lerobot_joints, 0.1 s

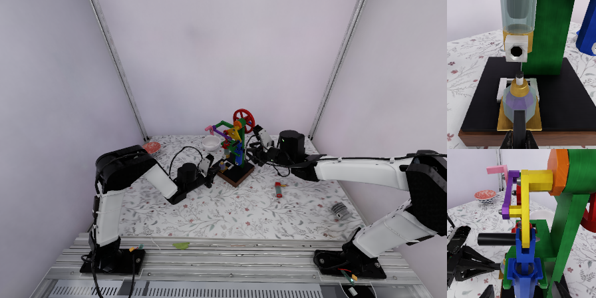R joints 42 86 50 21 -9 -2, 346 -86 239, 65 71 -25, 74 -67 1, 46. L joints -42 121 43 62 -1 -1, 371 60 77, 72 -65 -25, -67 -74 1, 10. Camera -176 4 666, 77 2 -64, 1 -100 -2
{"right_j1.pos": 41.5, "right_j2.pos": 86.1, "right_j3.pos": 50.1, "right_j4.pos": 20.5, "right_j5.pos": -8.7, "right_j6.pos": -2.4, "right_grip.pos": 49, "left_j1.pos": -42.2, "left_j2.pos": 120.5, "left_j3.pos": 43.2, "left_j4.pos": 61.6, "left_j5.pos": -0.6, "left_j6.pos": -0.7, "left_grip.pos": 11}

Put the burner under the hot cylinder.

{"right_j1.pos": 41.5, "right_j2.pos": 86.1, "right_j3.pos": 50.1, "right_j4.pos": 20.5, "right_j5.pos": -8.7, "right_j6.pos": -2.4, "right_grip.pos": 50, "left_j1.pos": -42.2, "left_j2.pos": 121.8, "left_j3.pos": 43.4, "left_j4.pos": 60.7, "left_j5.pos": -0.7, "left_j6.pos": -0.3, "left_grip.pos": 0}
